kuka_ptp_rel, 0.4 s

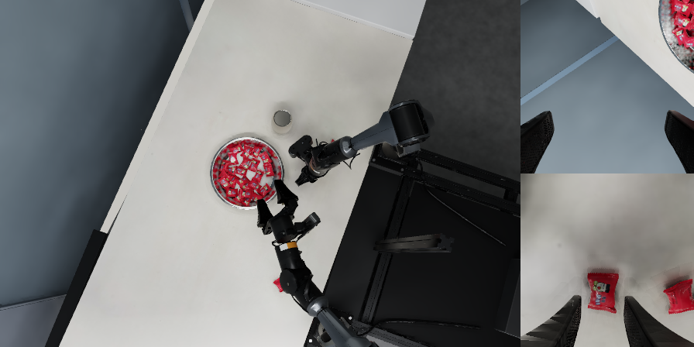R joints 36 100 -43 2 39 63, 205 -144 38, -3 -1 -100, -51 -86 3, 37. L joints -29 78 -40 46 -29 81, 307 5 255, 63 -73 -27, 25 51 -82, 99. Camera 282 164 1463, 6 -16 -98, -93 -35 0

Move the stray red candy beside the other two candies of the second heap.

R: PTP_REL {A1 0.09, A2 3.11, A3 1.21, A4 0.26, A5 -4.30, A6 -0.22}
R: GRIP(36.6)
L: GRIP(99.8)
